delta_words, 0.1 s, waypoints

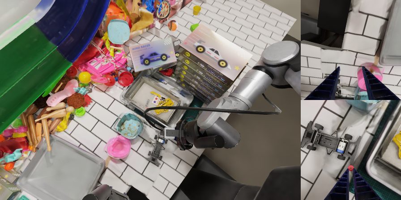R 112 727 80, -41 91 0, 1 0 100, 11. L -121 644 -135, -1 100 -2, -93 -1 37, 51. Camera 771, 1 94 34, 100 -1 0

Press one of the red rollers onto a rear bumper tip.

R left 4 down 8 away 1 ccw 1 close 11 L right 0 tipaway 0 open 1
